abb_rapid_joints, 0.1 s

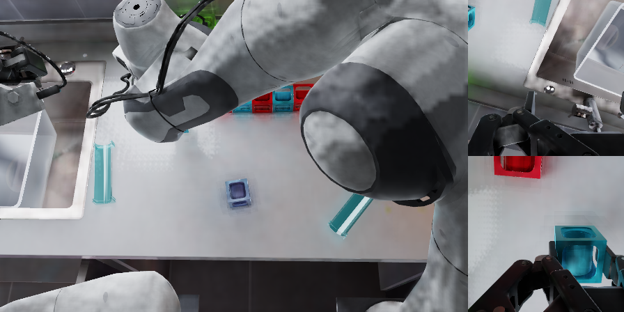R joints 20 28 24 -117 -19 144 -40, 428 188 69, 1 2 -100, -100 -8 -1, 45. L joints 16 -44 10 -158 8 132 -4, 349 402 314, 27 11 -96, -39 92 0, 88. Camera -2 2 912, 37 7 -92, 2 -100 -7
T_ROB_R: MoveAbsJ [20.3,28.3,23.7,-117.2,-18.6,143.9,-39.5], vmax, fine, tool0;
T_ROB_R: g_MoveTo 45.0;
T_ROB_L: MoveAbsJ [15.6,-44.0,10.2,-158.3,7.8,132.0,-4.0], vmax, fine, tool0;
T_ROB_L: g_MoveTo 87.6;

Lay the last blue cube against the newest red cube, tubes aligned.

T_ROB_R: MoveAbsJ [22.5,35.4,21.3,-105.1,-18.9,137.9,-38.3], vmax, fine, tool0;
T_ROB_R: g_MoveTo 4.4;
